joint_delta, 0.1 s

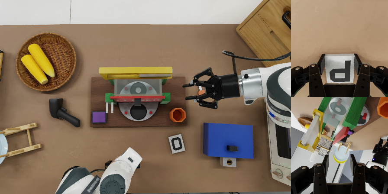R joints 6 12 -4 -108 66 103 40, 584 -129 228, -5 89 -45, -90 -24 -37, 43. L joints -27 -8 -18 -153 -3 145 -43, 310 117 2, 0 2 -100, 3 -100 -2, 60. Camera 484 11 870, 13 1 -99, -1 -100 -1

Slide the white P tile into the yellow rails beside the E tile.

R514410515415494537386501 L496457510525475429520460
